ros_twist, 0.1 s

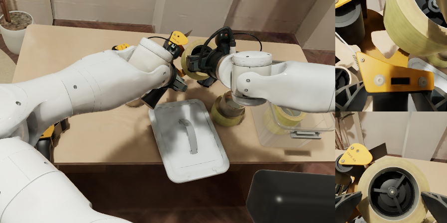R 568 0 282, 79 16 -60, 24 -97 6, 85. L 552 90 197, 56 -33 -76, -54 -84 -4, 46. Camera -33 203 853, 57 -14 -81, 0 -99 17

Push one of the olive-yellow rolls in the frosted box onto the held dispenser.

right_twist: {linear: {x: 0.023, y: 0.007, z: -0.054}, angular: {x: 0.00, y: 0.00, z: 0.00}}
right_gripper: {position: 0.085}
left_twist: {linear: {x: 0.000, y: 0.000, z: 0.000}, angular: {x: 0.00, y: 0.00, z: 0.00}}
left_gripper: {position: 0.001}
